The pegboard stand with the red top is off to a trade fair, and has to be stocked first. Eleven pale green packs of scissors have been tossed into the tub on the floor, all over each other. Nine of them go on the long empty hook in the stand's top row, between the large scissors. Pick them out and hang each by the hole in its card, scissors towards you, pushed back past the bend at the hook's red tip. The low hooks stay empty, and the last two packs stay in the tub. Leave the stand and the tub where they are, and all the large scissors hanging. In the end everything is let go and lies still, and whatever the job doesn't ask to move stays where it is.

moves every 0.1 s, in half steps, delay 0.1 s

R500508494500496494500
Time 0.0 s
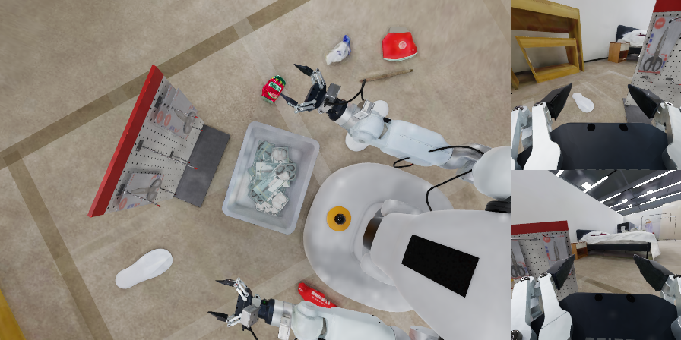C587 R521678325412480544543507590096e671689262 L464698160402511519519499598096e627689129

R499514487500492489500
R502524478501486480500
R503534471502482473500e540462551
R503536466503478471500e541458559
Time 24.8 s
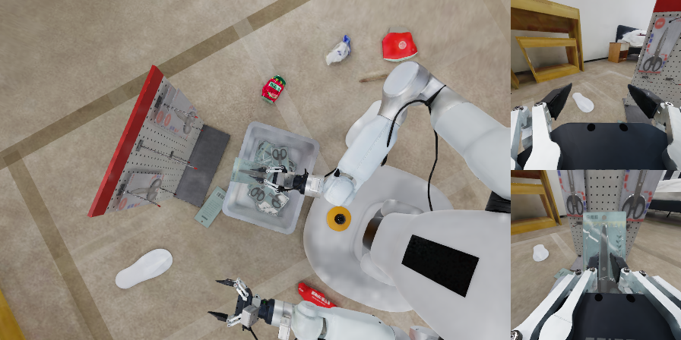C587 R493712256404516522522498597018e608674315 L464698160402511519519499598096e627689129

R464434487508506536490
R462434487508506536490
R462432487509506537490e497544450
R460430486511508537490e500548442
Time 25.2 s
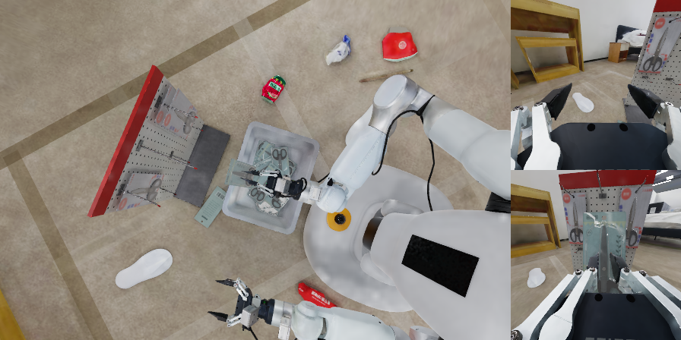C587 R487698254404491525526497597018e605679308 L464698160402511519519499598096e627689129

R464438491507510534490
R460434493508508536490
R456432492510506535490e478532442
R445446503508506525490e486530445
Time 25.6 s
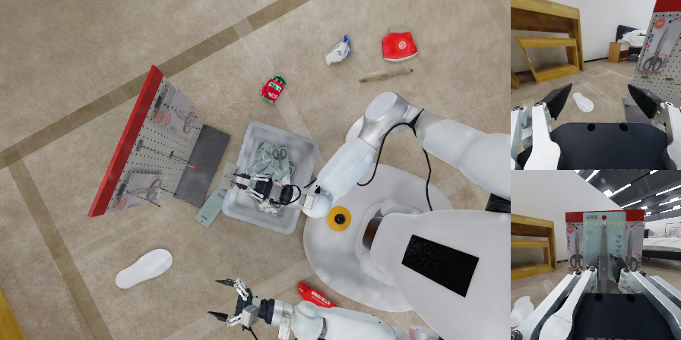C587 R478683252411463528531498595018e601686298 L464698160402511519519499598096e627689129

R443470515502506514490
R464484513501504508490
R468488511
R463492511e496508484
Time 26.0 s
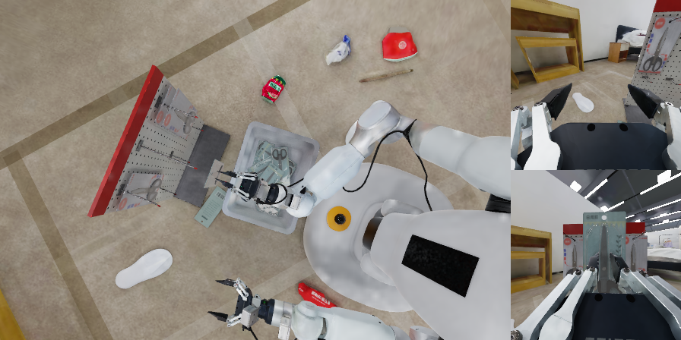C587 R471680254414459530533499594018e598688293 L464698160402511519519499598096e627689129

R465490514e498508484
R475500512
R480508508
R484504504
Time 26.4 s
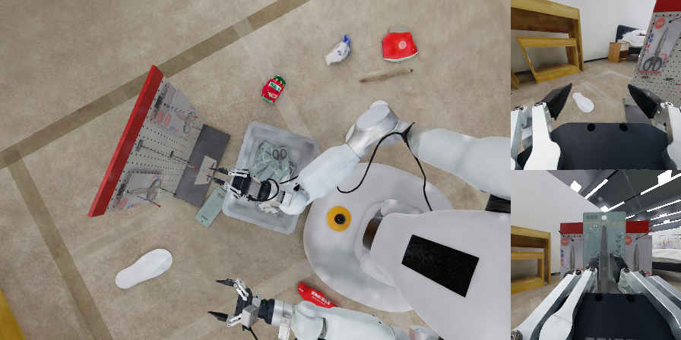C587 R465680257414459530533499594018e597689291 L464698160402511519519499598096e627689129

R486502503
R486504503
R486504503
R486504503
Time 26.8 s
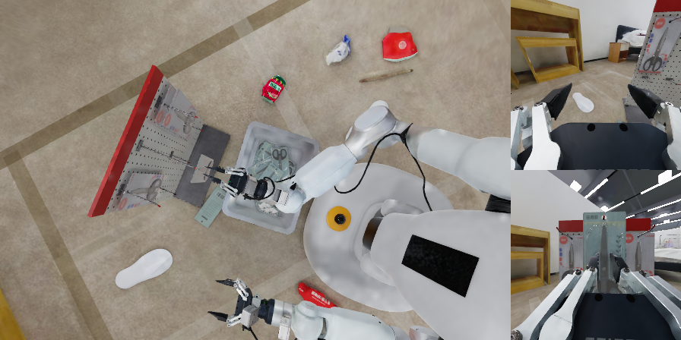C587 R463681258414459530533499594018e595689290 L464698160402511519519499598096e627689129

R486504503
R486504503
R490502502
R496498500
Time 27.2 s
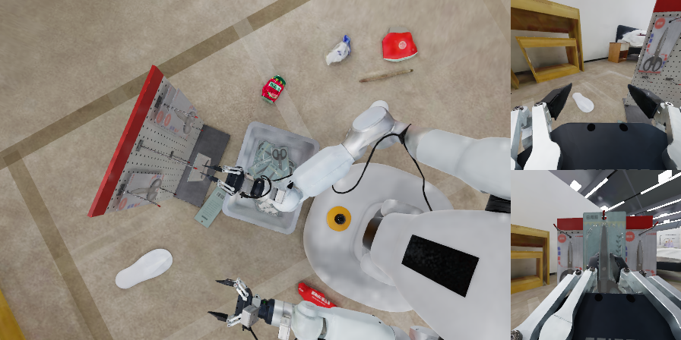C587 R461682259414459530534499594018e594688289 L464698160402511519519499598096e627689129

hold
hold
R488502503
R478506509500498500490
R457504517 Le488486451
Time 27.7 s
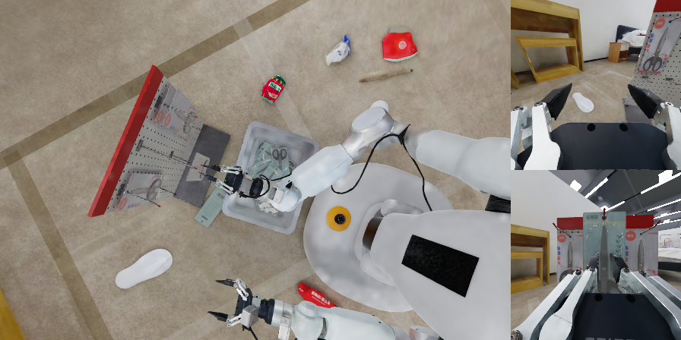C587 R459682259414459530533499595018e592688289 L464698160402511519519499598096e626689127

R443500525 Le482482436
R432500528 L502504506
R430500529
R448500521 Le482482447
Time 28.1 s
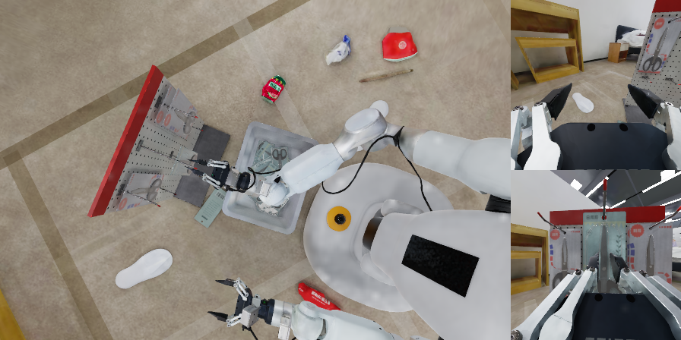C587 R445682265414459529532499595018e585685286 L464698160402511519519499598096e624687120

R462500518 Le478478436
R464502513 L502504504
R476500510500500500514
R491500504500500500514
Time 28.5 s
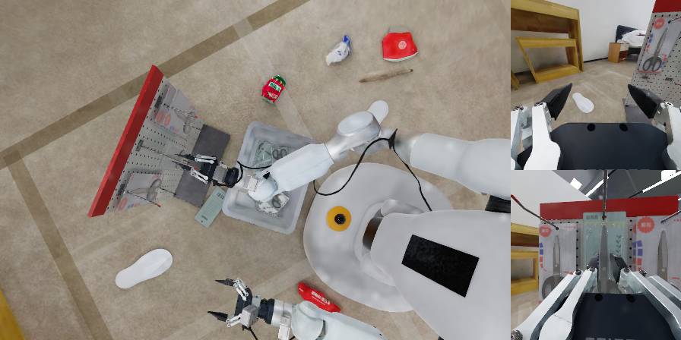C587 R440682267414459529532499595023e581684284 L464698161403511520520499598096e623685116

R499502498500500500512
R499502498500500500505
hold
hold
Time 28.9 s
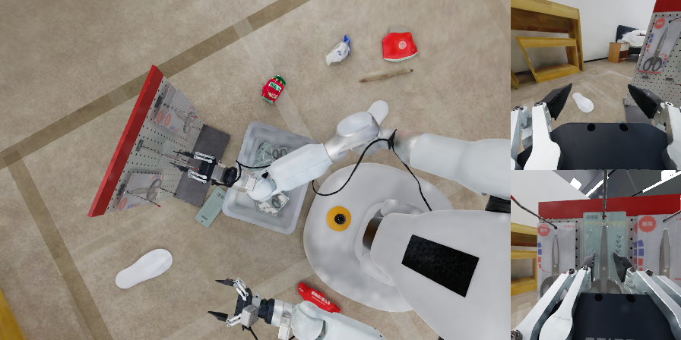C587 R440682267414459529532499595031e580684284 L464698160402511519519499598096e622685115

hold
hold
R517504493500500500540 L504504505497504497500
R533506486500500500540 L507510512494508492500
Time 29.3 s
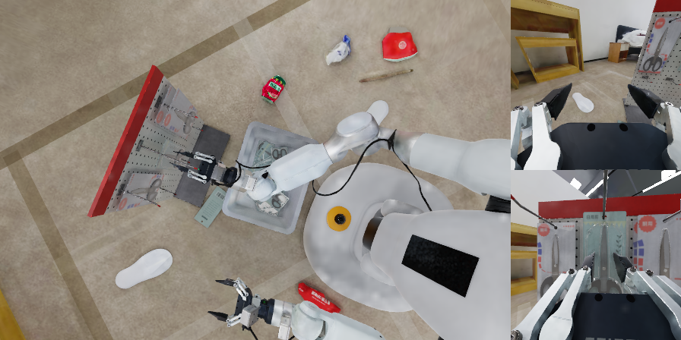C587 R440682267414458529533499595041e581684284 L464699161403512520520500598096e622684113

R554516478502500499540 L512512519491514489500e484478455
R566520475502500499536 L513512521488516487500e480476450
R559520476499500498524 L512512519488514487500
R561518479498498496514 L511510521490514487500
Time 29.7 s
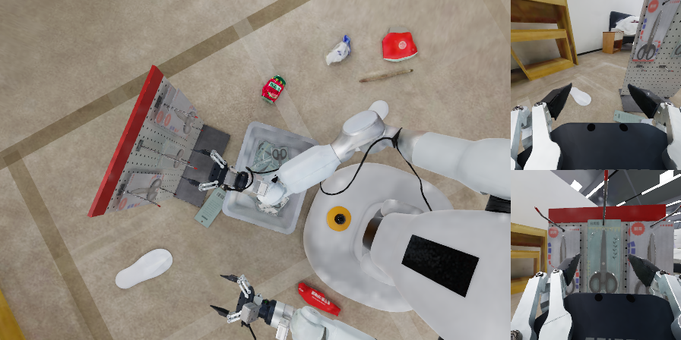C587 R451685262414458530533499594091e588687286 L467703165407523528530504595096e619680106

R568518481 L511510521490516487500
R573522483498500496500e560522510 L512512523488516487500
R569530500496500491500e566516518 L514514523488516486500
R567530522493502488500 L512514525489516485500
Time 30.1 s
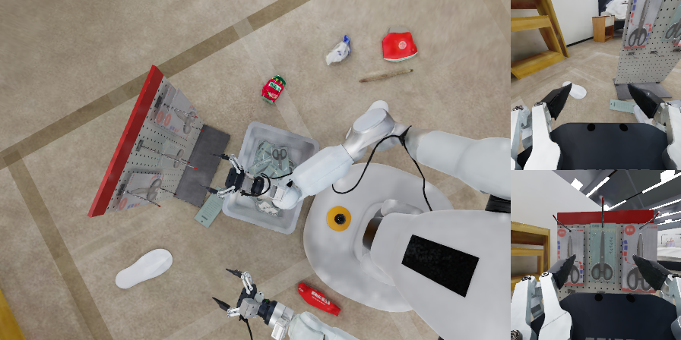C587 R464688259413461529532499595095e598689290 L470708169414536536541507591096e614678100

R565530536494502485500 L510508524488516487500
R555528544493500483500 L509508522488516487500
R548528554492500481500 L510510524489516485500
R544526560494502481500 L510510524489516485500
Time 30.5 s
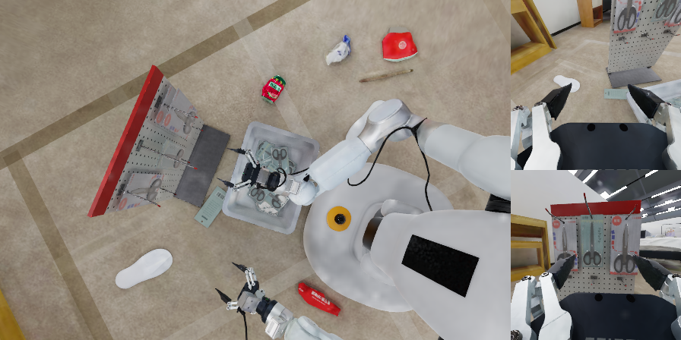C587 R476695269409475532533500594095e612688299 L473712174425551542553509584096e605674093

R545526557494502481500 L511510526488516487500e437470457
R545526557494500481500e566478540 L511512528488516487500e428462452
R544526560492500481500e566476540 L513516527488518486500
R545528564492502480500 L514516529489518485500
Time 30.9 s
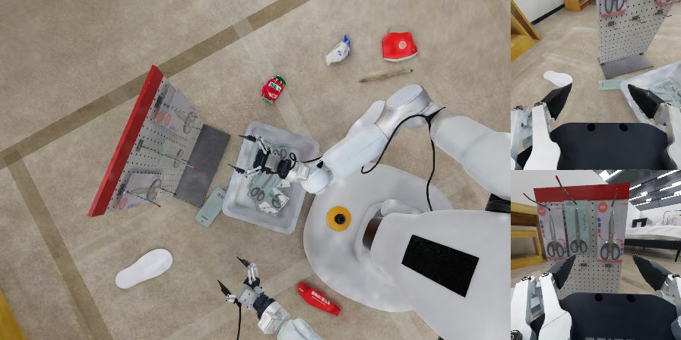C587 R483700279407488533534500594095e621683307 L475715179434560545562510578096e594669087

R544526560494502481500 L513518527488518487500e423464471
R543524558494500481500 L511520528488518487500e415454468
R528514536497500488500 L506514515493510492500
R528512536497500488500 L508514519493510492500
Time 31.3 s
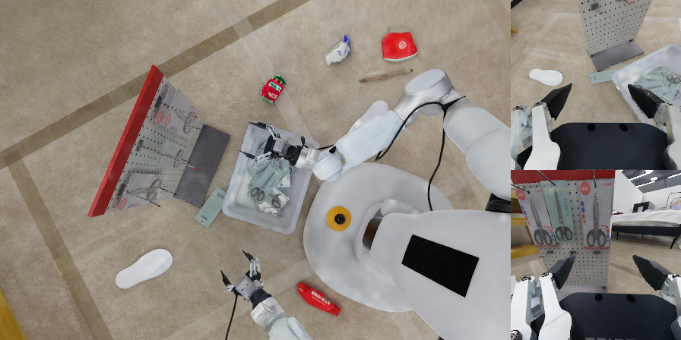C587 R490704290406500534534500594095e630677314 L477719184445569547571509570096e580662082

R535524544493500483500 L515522526489516489500e427458485
R544526560494502481500e550458532 L512522530487520490500e404440483
R544526560494502481500e549456530 L517526530487520490500
R546526559494502481500 L517528532489522489500
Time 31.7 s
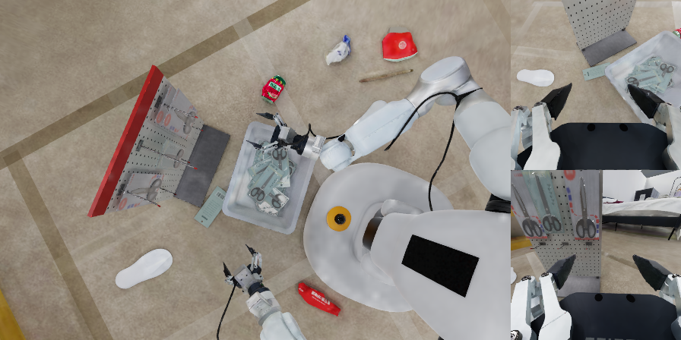C587 R497710299407514535535501594095e637669320 L481724190456576548580508560096e566655080

R545524562494500481500 L520530533489522489500
R544524560494500481500 L517532532488522492500
R545524562496502480500 L521532535489522494500
R543526558496500480500 L521534535491522493500
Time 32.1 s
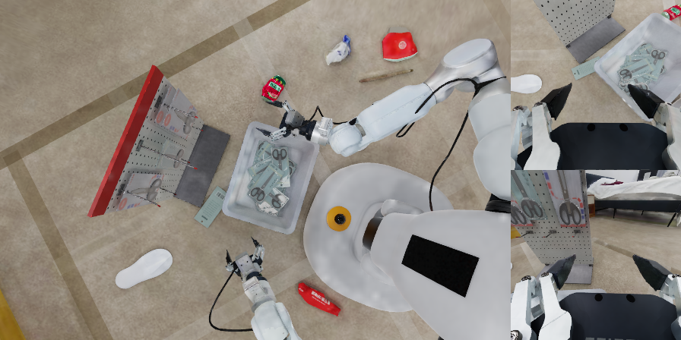C587 R506716312411530534536501593095e645657326 L486731199471582548589506545096e549648084

R541524559494500481500 L523536540490526491500
R543524562494502481500 L522538543489528494500e423482540
R536518550496502484500 L520532537490522496500
R520510528499500492500 L523538540492524497500
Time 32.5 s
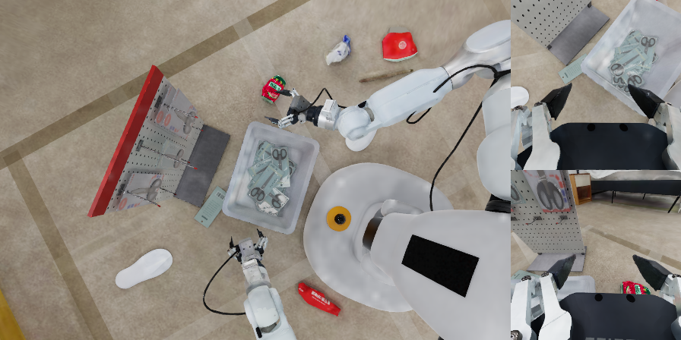C587 R513720322415542533536500593095e649649330 L490738207483587547596504528096e536646091

R507502508 L526540548492530497500
R504502500e507504497 L520532539494522496500
R504504500e507506495 L514530540495522498500
R503502497 L521538546494528500500
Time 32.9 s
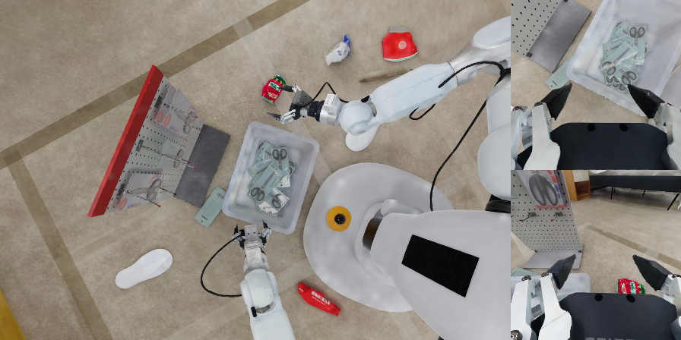C587 R513721323416542533536500593095e650647330 L495745215493589545599503510096e528648100

R501502497 L520532544496524500500e455500549
L519532542496524500500e452494552
L516538545494528502500
L519532542496524502500
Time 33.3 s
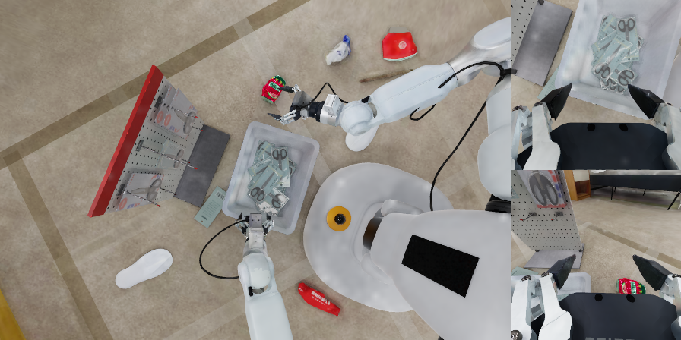C587 R513721322415542533536500593095e650647330 L500753225501590543600503491096e520650110

L519532542496522500500
L520536548494528500500
L518530544496524502500e464496565
L515532541496524502500e465492566
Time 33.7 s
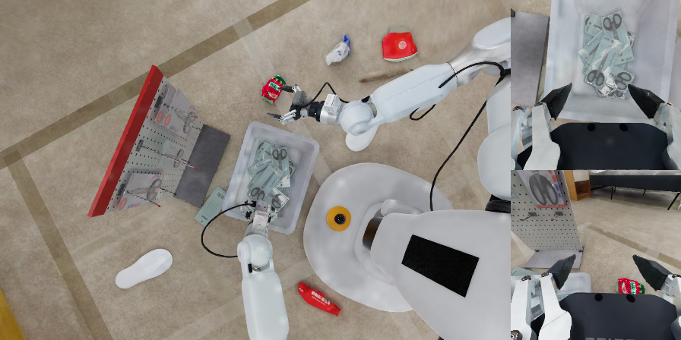C587 R513721322416542533536500593095e650647330 L505759234508591540597502474096e514652123

L517540543494528500500
L517532541496524500500
L511530539496522502500
L511530539494522502500
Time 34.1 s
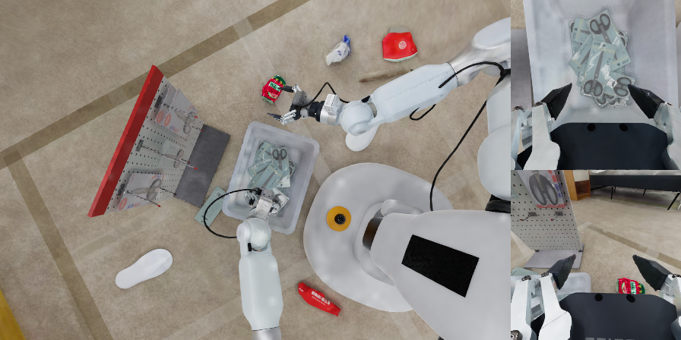C587 R513721322416542533536500593095e650647330 L509766240514592535591501459096e510653134

L514528540496520502500
L504518526498514501500
L503516518496512502500e491494541
L504512520496512502500e491492541
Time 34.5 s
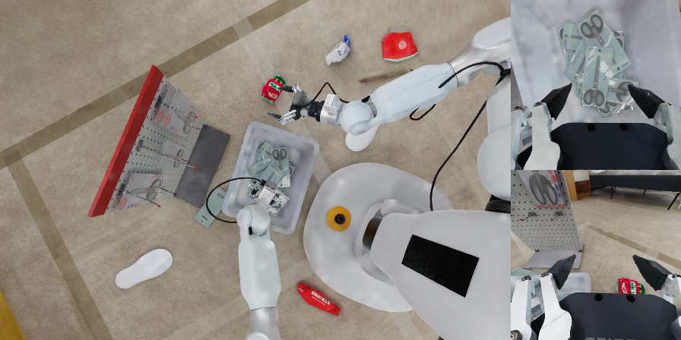C587 R513721322416542533536500593095e650647330 L513771247519593531585500448096e508654145

L506510519498510501500
L501510513498508501500
L501508513498506501500
L502506514498506501500
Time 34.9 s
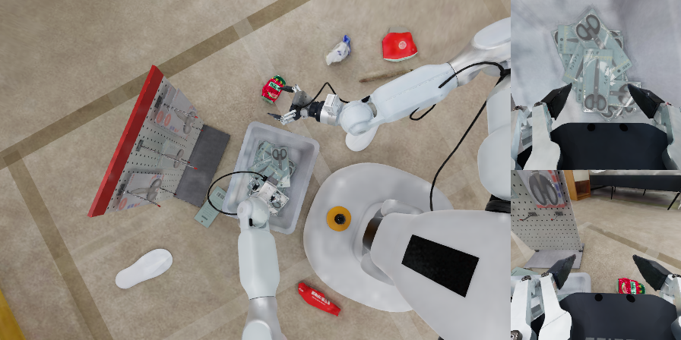C587 R513721322416542533536500593095e650647330 L514773250520594529583499444096e508654151

L502506514501508502500
L501506513501508502500
L501504508
L500500504
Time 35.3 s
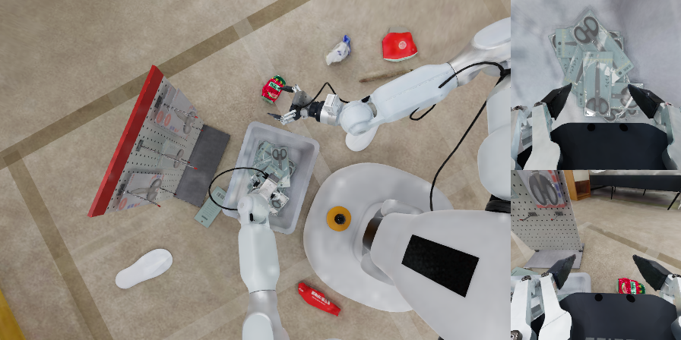C587 R513721322416542533536500593095e650647330 L515774251521594528580500441096e508654153

hold
hold
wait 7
L496520502502500495460
L494538502504498488460
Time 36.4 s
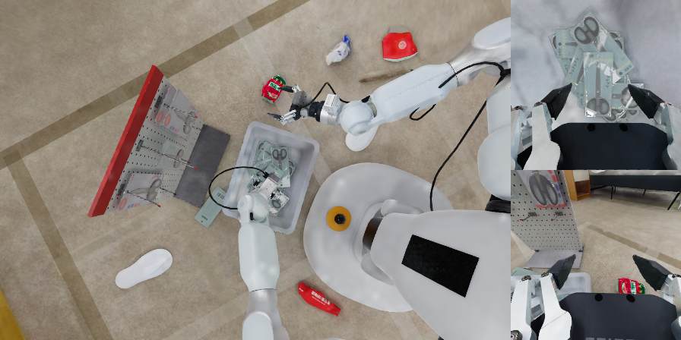C587 R513721322416542533536500593095e650647330 L515775252522593529580500439090e509656155

L490562497505496485460
L488570498507496486464
L491560495503496492477
L493548494499496498487
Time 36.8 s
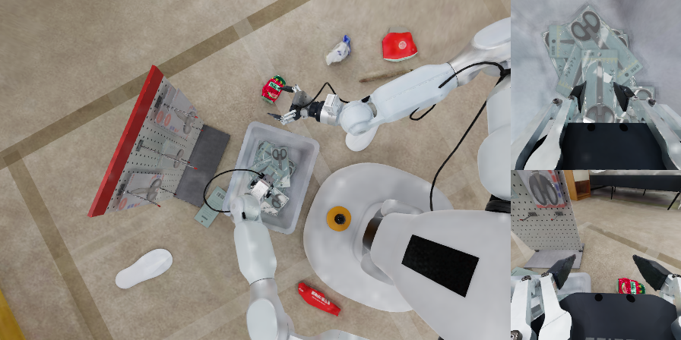C587 R513721322416542533536500593095e650647330 L513787252530590533580495440038e512662159

L498528501
L502518499
L501514497
L502514499e511518500
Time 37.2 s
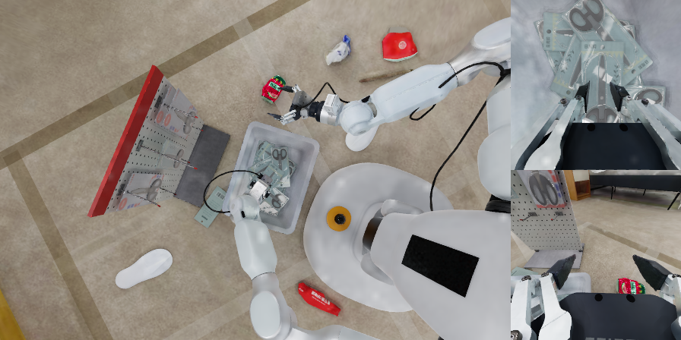C587 R513721322416542533536500593095e650647330 L513790252530590533580495441036e514665161

L504514498e513518499
L503510501
L504508498499498498472
L505508496499498498472
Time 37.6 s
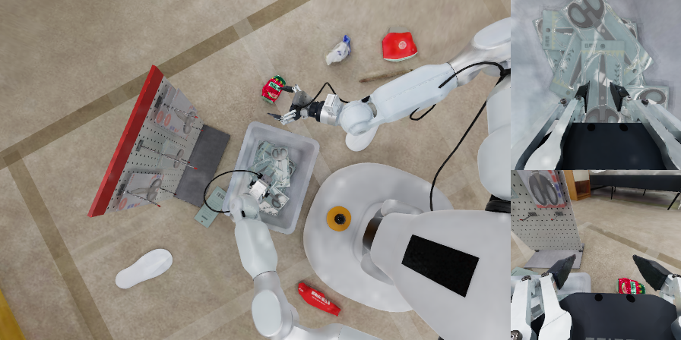C587 R513721322416542533536500593095e650647330 L513791253530589533580495441030e515667161

L502508495500500500479
L502506495500500500490
L502508495498498501490
L502508495498498501490
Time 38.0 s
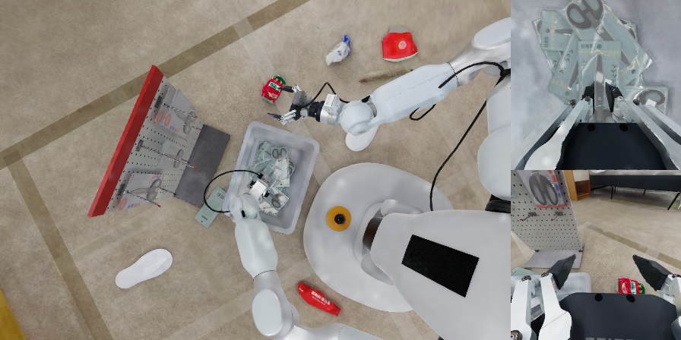C587 R513721322416542533536500593095e650647330 L513791253530589533580495441019e515666161

L502494495
L500480496
L498456496
L496438500
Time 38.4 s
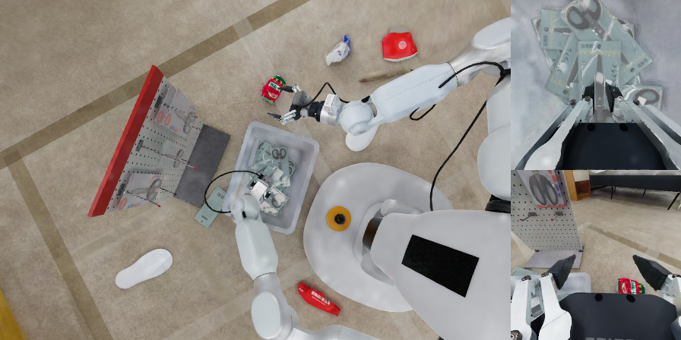C587 R513721322416542533536500593095e650647330 L513787251530590532581494441019e513664158

L497434503
L500438506
L500460506
L500482506e501502491
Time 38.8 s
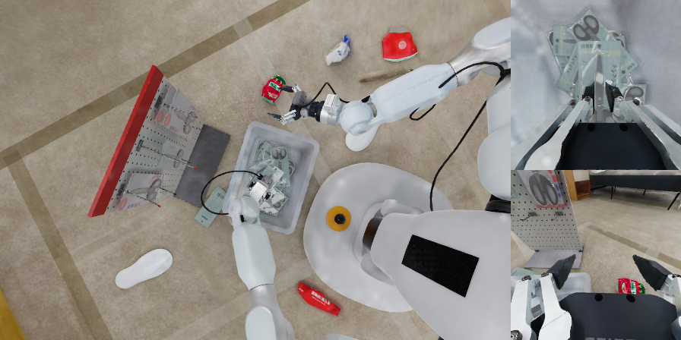C587 R513721322416542533536500593095e650647330 L513778252530590532581495441019e511660154

L501496502e504508494
hold
hold
hold
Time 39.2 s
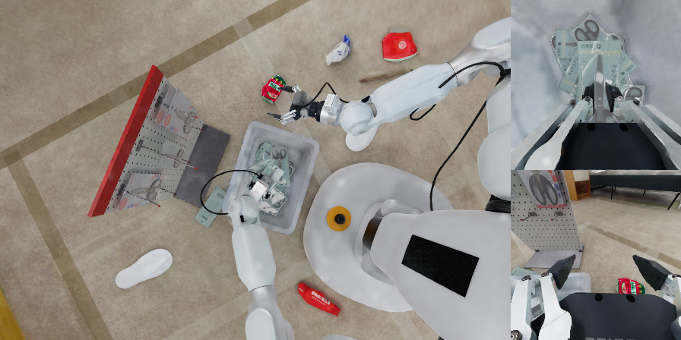C587 R513721322416542533536500593095e650647330 L513776252530589534581495442019e511660150

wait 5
L496472502508494499490
L492446506516486498490
L485428506524478496490
L489420509528474495490
L489428505527472498490
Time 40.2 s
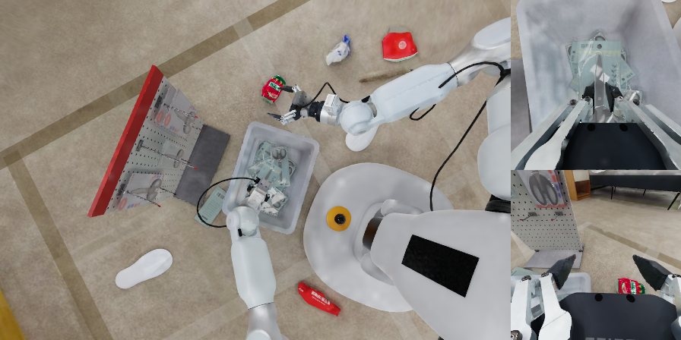C587 R513721322416542533536500593095e650647330 L509763252524582552590502456019e513658137

L490436506527472498490
L493444505527472498490
L488446503527472498490e542516429
L488446503527472498490e544518434
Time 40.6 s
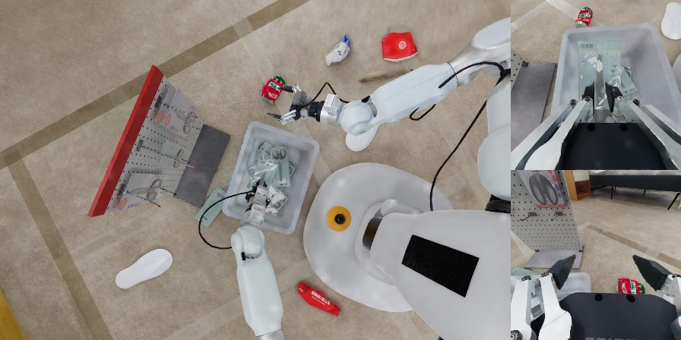C587 R513721322416542533536500593095e650647330 L505751253512570571597507476019e519659121

L487444505527470498490
L487444505525470498490
L489444505525470498490
L486444503528472499490
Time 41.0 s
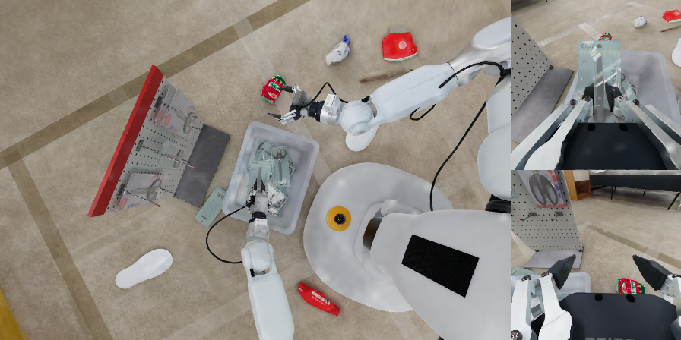C587 R513721322416542533536500593095e650647330 L502742253497557582600509497019e526661112

L487444501526472500490
L485446500525470503490
L488442503527470502490
L490446502525472503490
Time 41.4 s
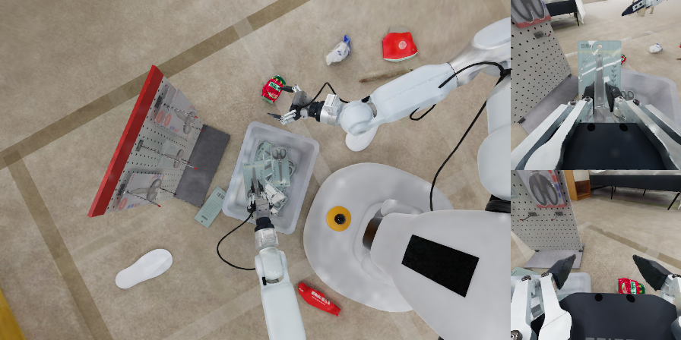C587 R513721322416542533536500593095e650647330 L498730253478540589597509521019e533664106

L486446502525472507490e538528487
L486444503525470509490e539534495
L488444503525470507490
L489442505523472510490
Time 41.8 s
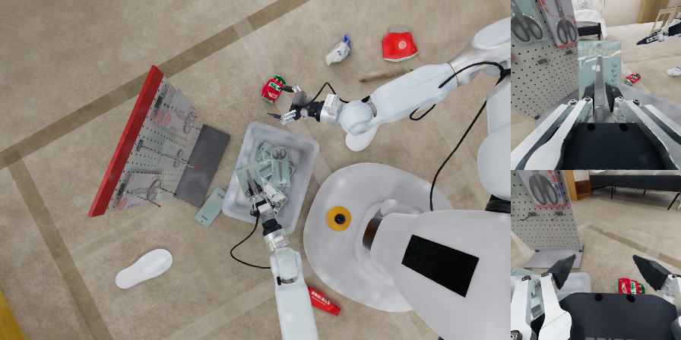C587 R513721322416542533536500593095e650647330 L494719252456523587590509543019e540669104

L486442503524472512490
L487446505522472512490
L487448505521470513490
L486446503521470515490e537554539
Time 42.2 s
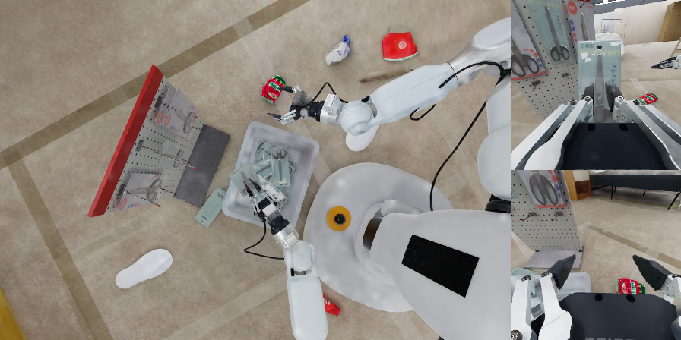C587 R513721322416542533536500593095e650647330 L490706252435502576576509565019e546678109

L486448503520472518490e539556542
L482454499518470517490
L480454499518470517490
L483452501519470516490
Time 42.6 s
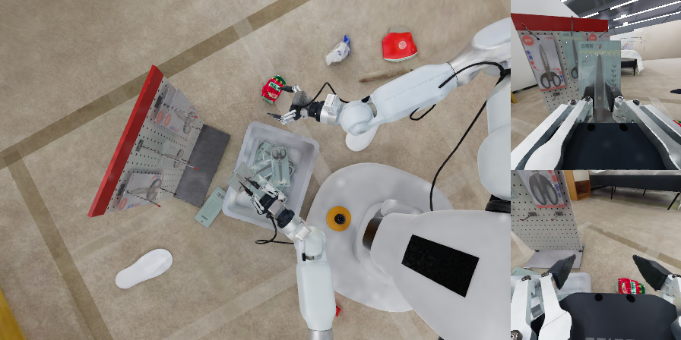C587 R513721322416542533536500593095e650647330 L487695251421483560559508580019e552688120

L481454501519470516490
L480452504520470518490
L477452503518470518490
L453456513513478512490
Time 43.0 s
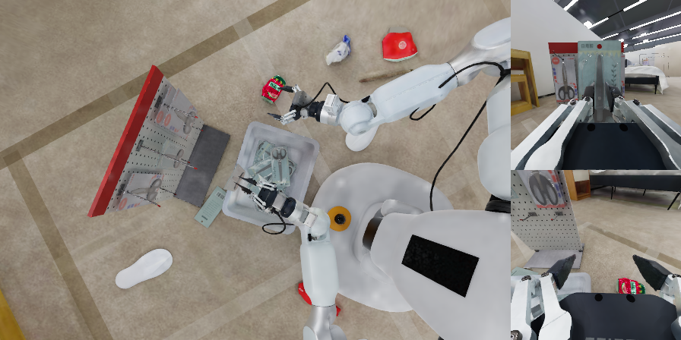C587 R513721322416542533536500593095e650647330 L483685251414467539541503591019e555694133

L432456524510484509490e491514568
L443466515505490507490e492506544
L471486510
L485498506
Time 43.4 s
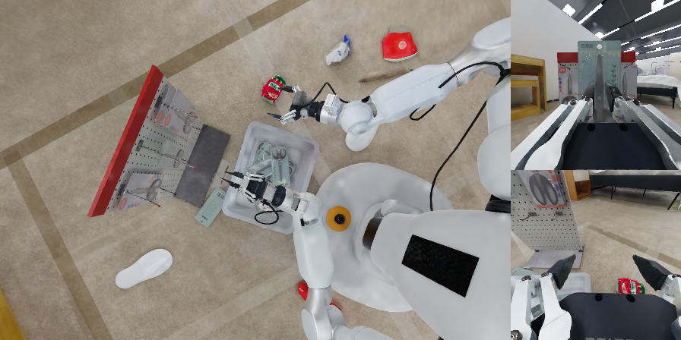C587 R513721322416542533536500593095e650647330 L475680254413463534536501593019e555696141

L486494508
L486492508
L487494505
L493496503
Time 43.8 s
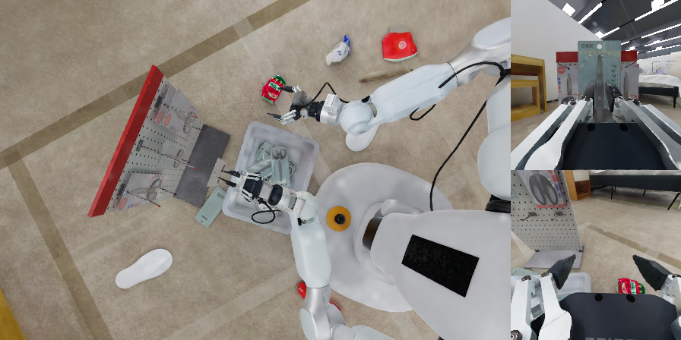C587 R513721322416542533536500593095e650647330 L472679255413463534536501593019e554696142

L497498503
L499496503
L499496503
hold
hold
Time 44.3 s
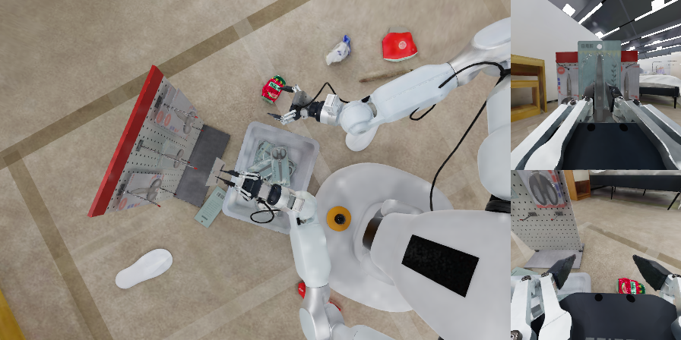C587 R513721322416542533536500593095e650647330 L472679255413463533536501593019e553696143

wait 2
L485498500
L470496501
L459496500500502500490
L463500500
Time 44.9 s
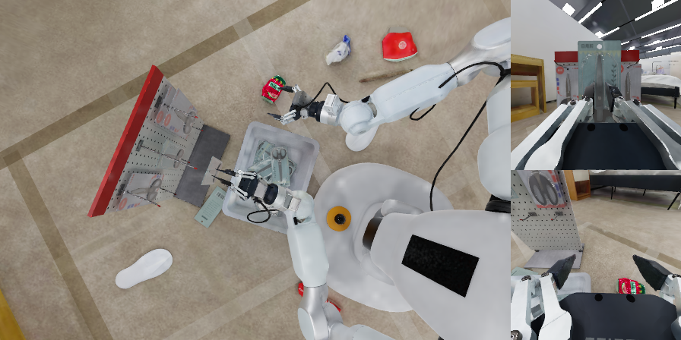C587 R513721322416542533536500593095e650647330 L468678256414463534537501593019e551695143

L475500497
L483504501
L484506504
L488504503
